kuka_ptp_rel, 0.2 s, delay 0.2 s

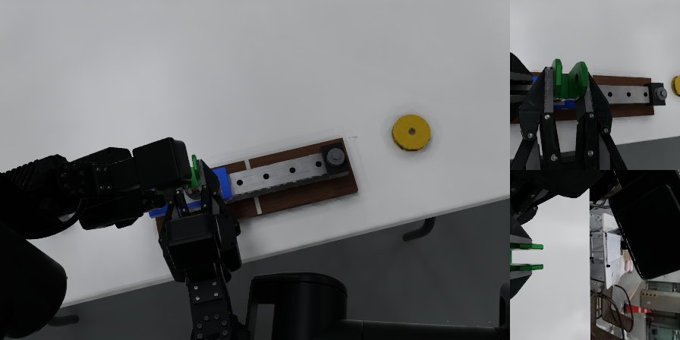R joints -25 -4 80 -80 -38 -5 -72, 406 112 159, 94 2 -33, 3 -100 1, 24. L joints -24 47 -47 -105 -6 31 -52, 411 157 125, 15 -46 -87, -99 -5 -14, 14. Camera 212 70 825, 27 -5 -96, -19 -98 0

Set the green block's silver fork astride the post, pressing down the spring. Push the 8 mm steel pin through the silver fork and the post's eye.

R: PTP_REL {A1 -0.02, A2 -0.07, A3 0.02, A4 -0.22, A5 -0.02, A6 0.10, A7 -0.11}
R: GRIP(0.0)
L: PTP_REL {A1 -4.45, A2 -2.59, A3 -1.07, A4 4.13, A5 1.88, A6 2.63, A7 -7.72}
L: GRIP(0.0)
